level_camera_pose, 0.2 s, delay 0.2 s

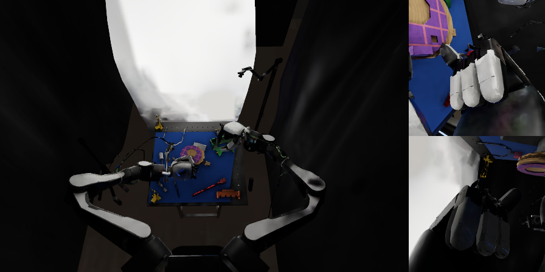R 81 1052 603, -85 36 -40, 44 5 -90, 23, tips 47 98 66, 49 48 71, 27 75 4, 40 74 -11, 54 71 -26. L -80 1100 538, 16 90 41, 94 -2 -33, 39, tips 29 -108 73, 29 -45 76, 13 -73 13, 26 -76 -3, 41 -77 -15. Camera 1206, 0 85 53, 100 0 0
R520763401415536460544505410023t500500500i500500500m500500500r500500500l500500500 L480775384516590541594498467039t500500500i500500500m500500500r500500500l500500500

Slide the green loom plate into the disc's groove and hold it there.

R519766414416548474535511407020 L480767384517591538595495468045
